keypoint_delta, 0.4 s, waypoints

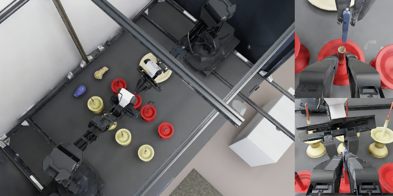R -57 1283 412, -72 30 -62, -66 -1 76, 3. L -76 1358 396, 42 67 61, 83 0 -56, 10. Camera 1462, 0 96 29, 100 0 0

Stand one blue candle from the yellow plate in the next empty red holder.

R496499497498498501503499494 L500499500490501507507501495
